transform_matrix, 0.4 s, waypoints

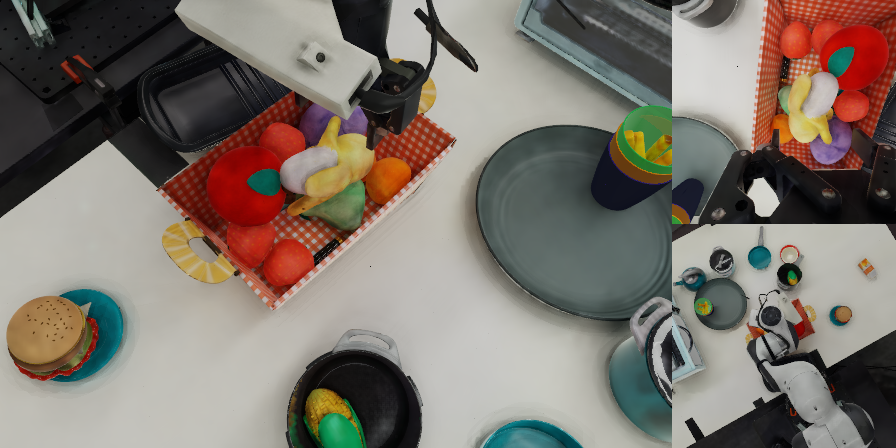R 517 -19 161, 0 0 -100, -100 -8 0, 79. Camera 727 -265 563, -30 35 -88, 75 66 1
matrix: 0.082 -0.997 0.002 0.517 -0.997 -0.082 -0.002 -0.019 0.002 -0.002 -1.000 0.161; gripper: 0.079

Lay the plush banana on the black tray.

matrix: 0.084 -0.996 0.001 0.511 -0.996 -0.084 -0.002 -0.020 0.002 -0.001 -1.000 0.081
